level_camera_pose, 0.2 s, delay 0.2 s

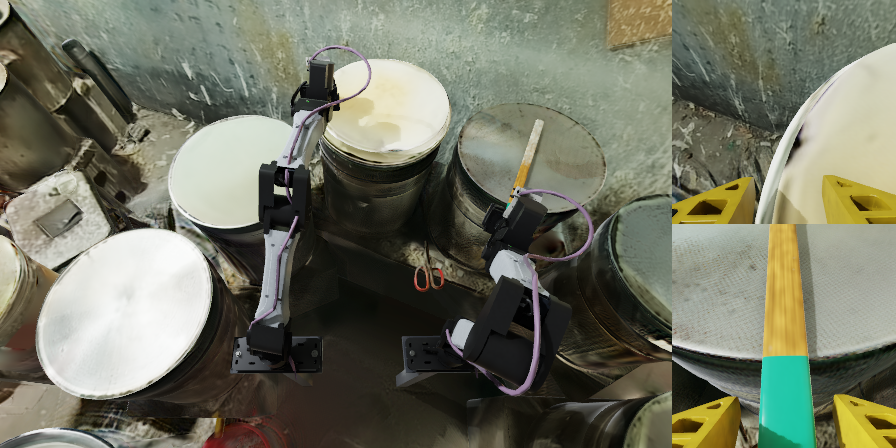R 409 792 433, 38 56 73, 89 0 -46, 47. L -59 733 801, -4 52 85, 100 0 4, 34. Camera 1694, -2 89 46, 100 2 0
R602698358538556573589500454047 L485683450496552585600500504034

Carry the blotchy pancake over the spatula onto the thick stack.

R602693357539555574589500454047 L485680448496552585600500504035
